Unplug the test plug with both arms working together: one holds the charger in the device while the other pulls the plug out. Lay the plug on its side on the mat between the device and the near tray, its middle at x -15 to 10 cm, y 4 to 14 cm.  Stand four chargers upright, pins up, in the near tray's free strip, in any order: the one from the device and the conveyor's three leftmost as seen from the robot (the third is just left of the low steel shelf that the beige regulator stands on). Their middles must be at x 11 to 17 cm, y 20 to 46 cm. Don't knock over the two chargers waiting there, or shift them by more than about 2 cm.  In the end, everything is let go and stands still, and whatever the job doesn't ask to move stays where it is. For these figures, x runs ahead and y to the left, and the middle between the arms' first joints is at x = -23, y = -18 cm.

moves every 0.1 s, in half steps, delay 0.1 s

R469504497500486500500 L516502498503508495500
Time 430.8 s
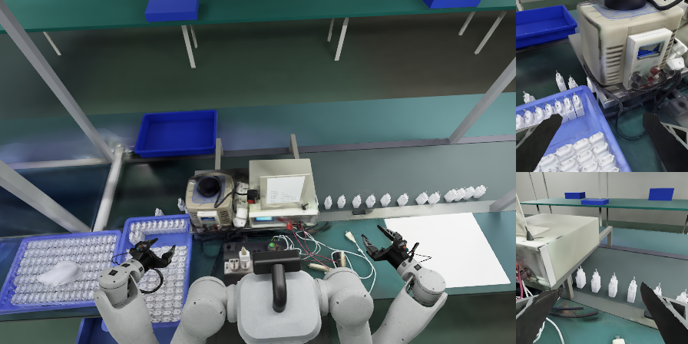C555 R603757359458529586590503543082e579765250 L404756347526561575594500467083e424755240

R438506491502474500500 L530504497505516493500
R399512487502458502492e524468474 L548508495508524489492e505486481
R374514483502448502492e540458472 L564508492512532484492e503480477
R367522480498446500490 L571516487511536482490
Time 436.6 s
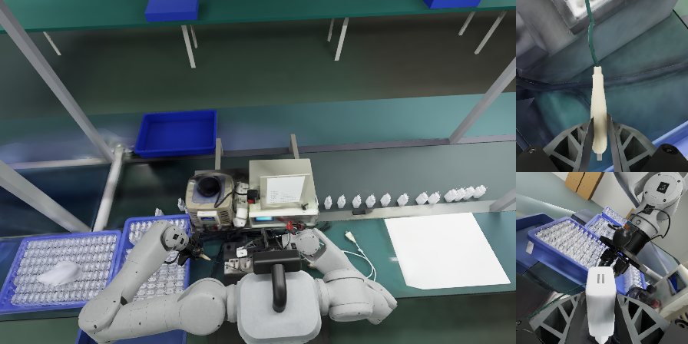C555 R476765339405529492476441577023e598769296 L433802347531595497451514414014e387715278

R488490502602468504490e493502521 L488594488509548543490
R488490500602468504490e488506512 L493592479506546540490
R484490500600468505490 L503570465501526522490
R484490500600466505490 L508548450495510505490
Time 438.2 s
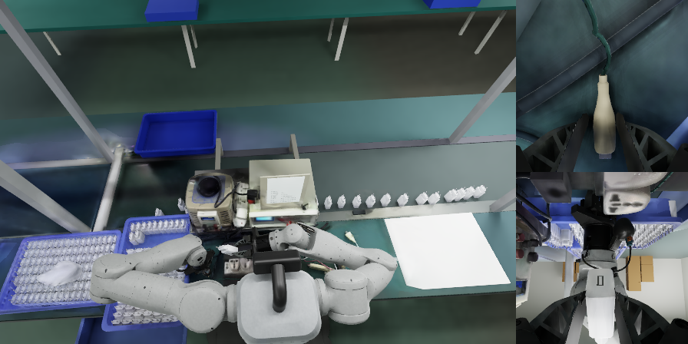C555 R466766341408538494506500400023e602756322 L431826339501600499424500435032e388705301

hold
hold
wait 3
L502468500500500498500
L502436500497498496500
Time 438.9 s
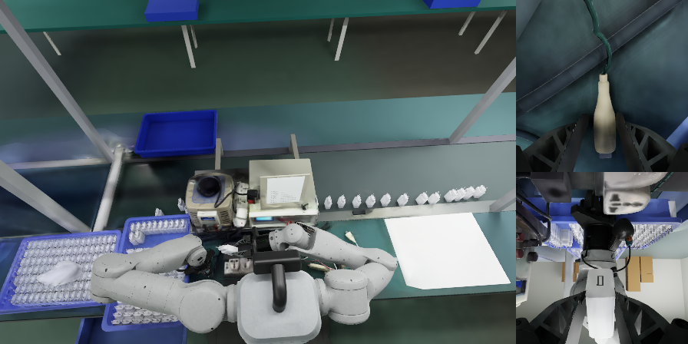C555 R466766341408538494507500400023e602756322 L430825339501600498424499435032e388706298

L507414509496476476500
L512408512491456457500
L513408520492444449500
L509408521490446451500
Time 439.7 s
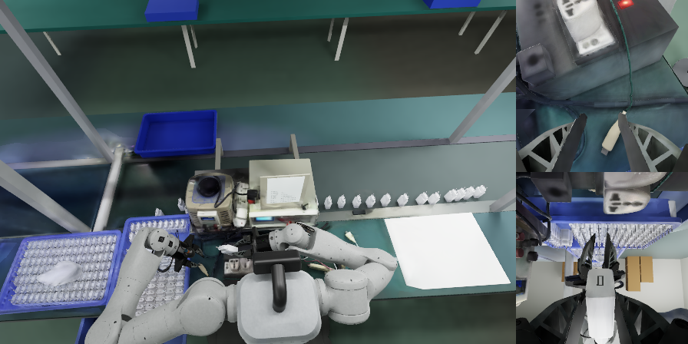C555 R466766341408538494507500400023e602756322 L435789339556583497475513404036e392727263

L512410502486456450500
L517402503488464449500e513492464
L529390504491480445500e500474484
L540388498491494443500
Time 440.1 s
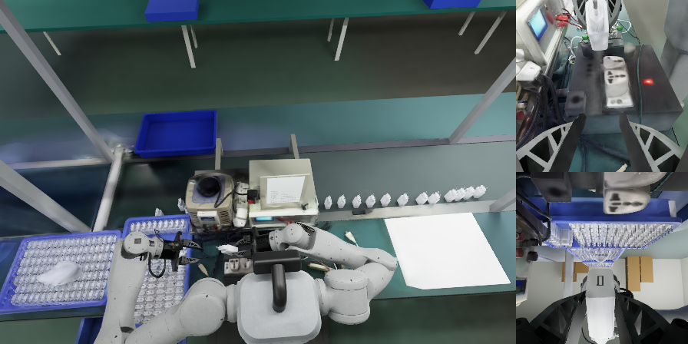C555 R466766341408538494507500400023e602756322 L440768340583555509507506400038e395730256

L536414498493498457500
L527438502497500470500
L512470500500500484500e494482503
L502494500e494482501
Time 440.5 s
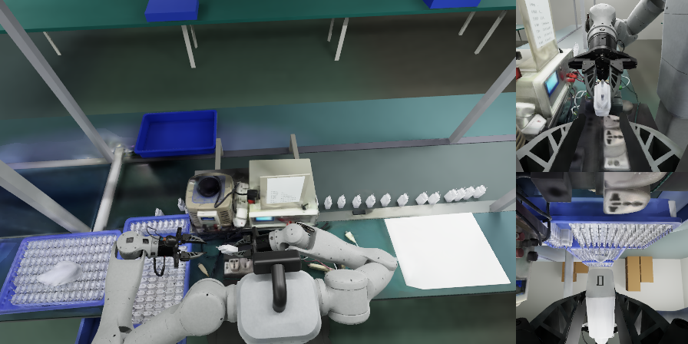C555 R466766341408538494507500400023e602756322 L446752340595529509510501400038e394728256

L499504496
L500502498
hold
hold
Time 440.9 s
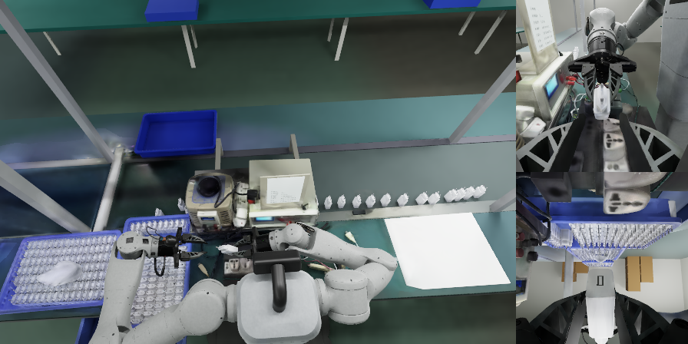C555 R466766341408538494507500400023e602756322 L447751340595529509510500400038e394726256

hold
L520504501500502500500
L539508504
L555512502498506500500
L559512501e488476516
L555512500500506500500e488474516
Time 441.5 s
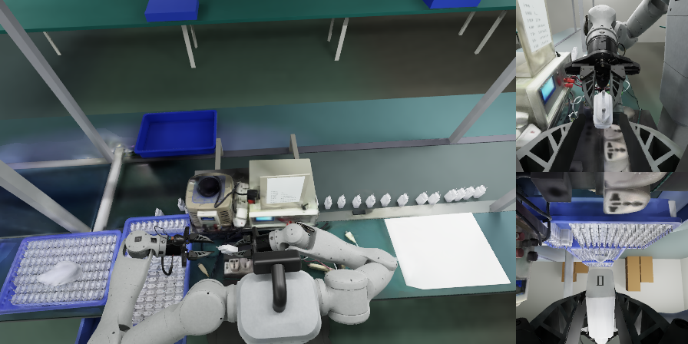C555 R466766341408538494507500400023e602756322 L454753341596528508509500400038e393725257

L546512497
L526506498498502500461
L510502496498502500461
L502502500500502500475
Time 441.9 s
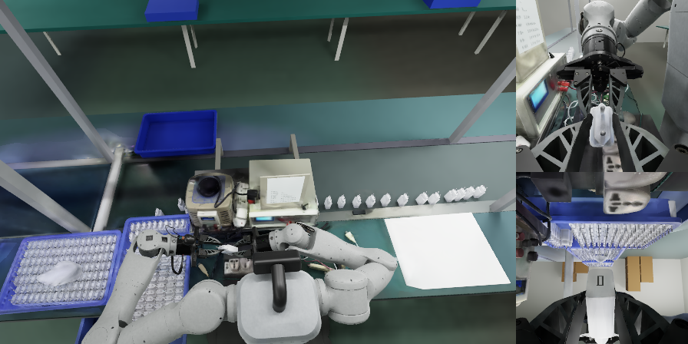C555 R466766341408538494507500400023e602756322 L462754341596528506506500400019e392722260

L500500502500500500486
L500500500500500502486
L500500500500500502486
hold
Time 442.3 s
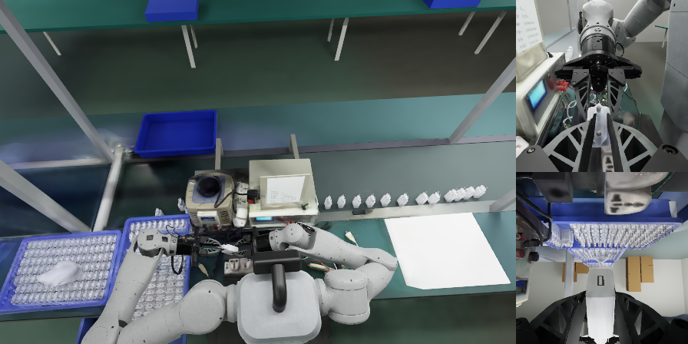C555 R467766341408538494506500400023e602756322 L462755341596529506506500400014e392722260

R500500498500500500533
R500500498500500500533
R500500500500500500526
R500502502500500500507
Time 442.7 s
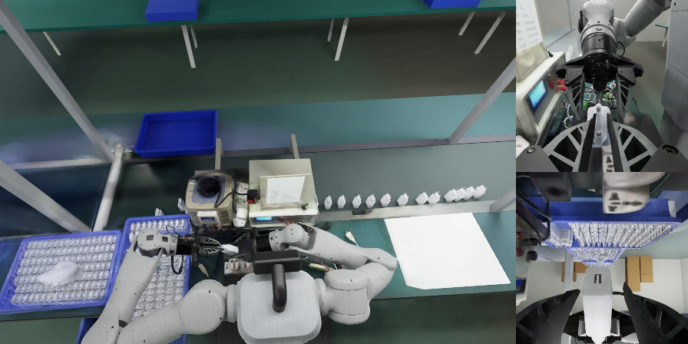C555 R466766341408538494507500400051e602756322 L462755341595529506506500400014e392722260

hold
hold
hold
R525496504 L472506502494486503490
R547492505 L444512505489472508490
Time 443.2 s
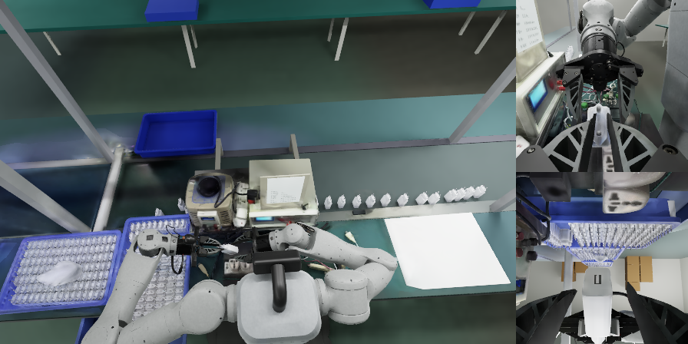C555 R467766341408538493507500400055e603755321 L461755341595530507507499400014e392722258

R570488507 L406518508484454515490
R578486506 L382520512480442517490
R582486508 L375522513480438517490
R582486506 L375524513481438519490
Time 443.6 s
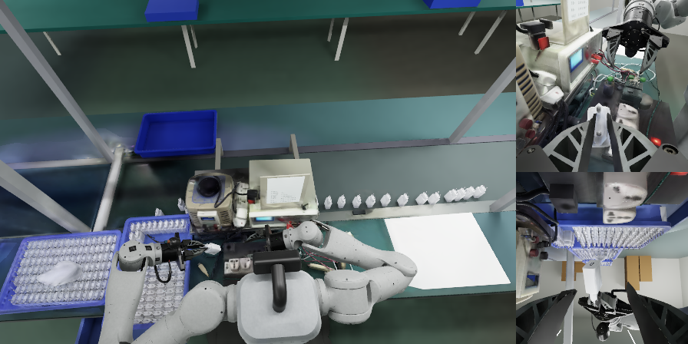C555 R481763342407537493507500400055e614745315 L442759343585542532540489409014e400725245

R568490506 L385528518479440519490
R553494504 L394530524479440519490e534528470
R526496500 L407536539479442519490e523542490
R508500501 L414532558485442519490
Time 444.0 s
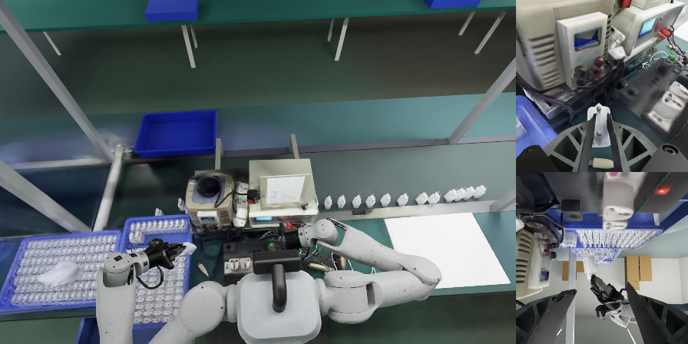C555 R493761343408538494507500400055e623732308 L418766348556561556577485438014e406727238

L432540573483442519490
L446546583481444519490
L461544591483450519490
L468540596484452517490
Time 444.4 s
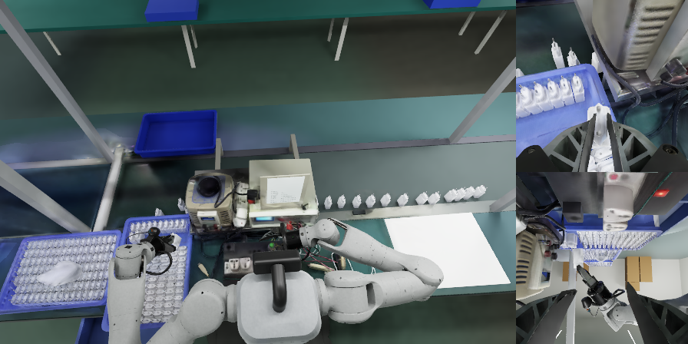C555 R494761343408538494507500400055e623731307 L402776362519576562598492480014e404734244

L477534576486462514490
L475536561484466515490e446464581
L485524537489478510490e464472554
L497508517495494505490e484486525
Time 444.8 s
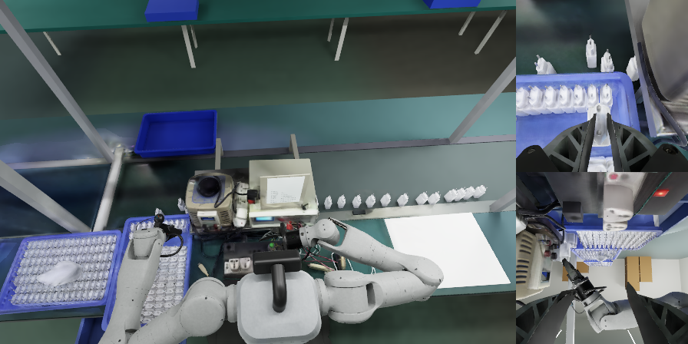C555 R494761343408538494507500400055e623731307 L397782375498581558600499505014e396733256

L501500504
hold
hold
hold
